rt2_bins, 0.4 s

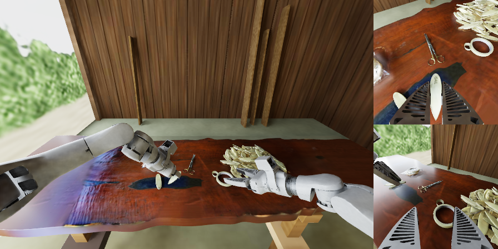R 553 -191 106, 66 55 -51, 64 -77 -1, 87. L 588 77 73, 45 -30 -84, -57 -82 0, 27. Base. Camera 41 23 638, 89 0 -46, 0 -100 0

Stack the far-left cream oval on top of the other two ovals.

0 125 48 130 115 145 115 111 116 171 115 130 129 154 210 128 128 128
